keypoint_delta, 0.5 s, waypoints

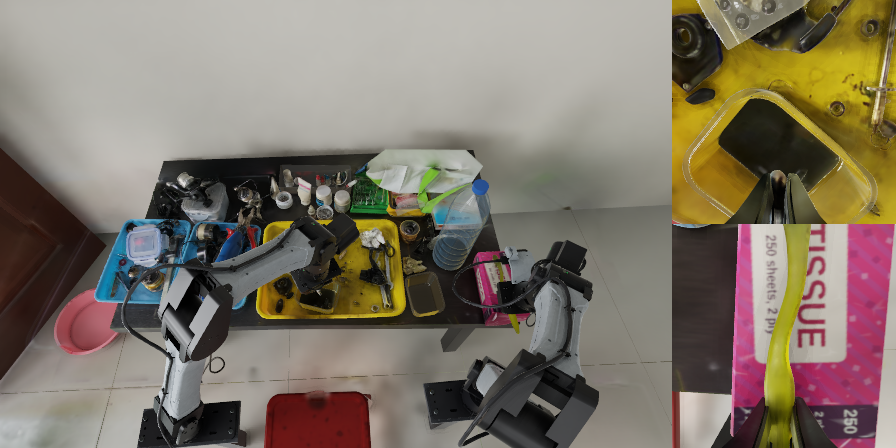R 368 827 334, -3 94 34, 100 0 7, 12. L -74 848 387, -10 99 11, 88 3 48, 9. Camera 925, -2 84 55, 100 3 0

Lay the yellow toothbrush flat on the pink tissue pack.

R512507520504497507493497506 L509531494501501493511502498
